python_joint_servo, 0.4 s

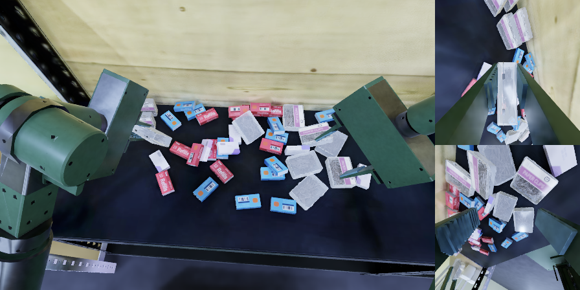R joints 123 -102 -80 -97 1 120 52, 461 -206 96, 15 26 -95, -79 -54 -28, 78. L joints -98 -107 127 -118 24 107 -93, 486 177 117, 48 -6 -87, 80 -37 47, 20. Camera 233 -5 547, 47 6 -88, 6 -100 -3
right.servo_j([2.145, -1.774, -1.401, -1.688, 0.018, 2.095, 0.905])
right.gripper.move(0.078)
left.servo_j([-1.704, -1.871, 2.220, -2.054, 0.417, 1.861, -1.622])
left.gripper.move(0.020)

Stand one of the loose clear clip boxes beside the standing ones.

right.servo_j([2.122, -1.784, -1.378, -1.707, -0.206, 2.053, 1.253])
right.gripper.move(0.079)
left.servo_j([-1.889, -1.839, 2.074, -1.833, 0.535, 2.104, -1.819])
left.gripper.move(0.000)
